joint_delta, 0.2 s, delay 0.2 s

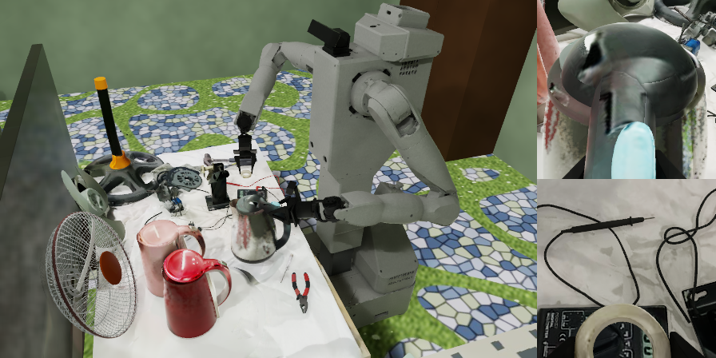R joints -46 -80 83 124 -45 -19 22, 384 -179 141, 19 67 -72, 96 -29 -2, 47. L joints -32 20 14 -133 16 26 36, 406 223 236, 77 -58 -27, -60 -80 1, 31. Camera 793 1271 1131, -27 -78 -56, -94 33 0

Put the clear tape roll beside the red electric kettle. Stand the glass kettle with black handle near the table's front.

R502562467536464411437456 L483562491505531458608469
